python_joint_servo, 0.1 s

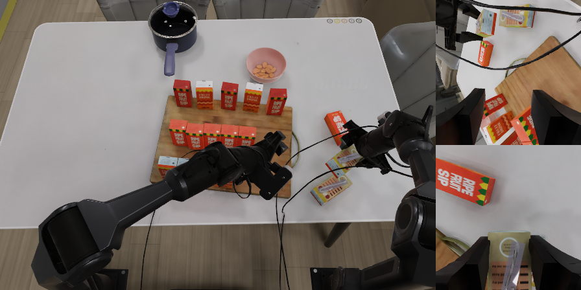R joints -17 98 -63 9 52 33, 329 -363 87, 16 8 -98, -80 -57 -18, 42. L joints -55 105 -83 -1 30 89, 282 -127 182, 37 -57 -73, -44 59 -68, 53. Camera -9 -1 863, 43 0 -90, -1 -100 0
right.servo_j([-0.294, 1.702, -1.091, 0.158, 0.911, 0.579])
right.gripper.move(0.042)
left.servo_j([-0.960, 1.827, -1.449, -0.026, 0.518, 1.559])
left.gripper.move(0.053)

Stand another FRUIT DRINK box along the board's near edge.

right.servo_j([-0.196, 1.675, -1.103, 0.425, 0.996, 0.455])
right.gripper.move(0.036)
left.servo_j([-1.052, 1.920, -1.475, 0.133, 0.295, 1.664])
left.gripper.move(0.054)
